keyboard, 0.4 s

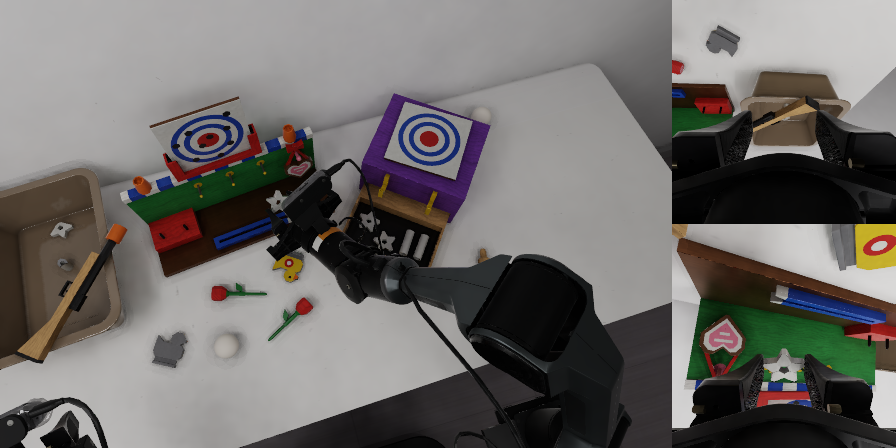R -93 674 317, -59 44 68, -72 10 -69, 40. L -343 558 -34, -30 79 54, -89 -2 -45, 55. Camera 767, 0 92 39, 100 0 0

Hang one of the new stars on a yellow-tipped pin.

R> a49 r16 s13 i16 e3 j2 x6
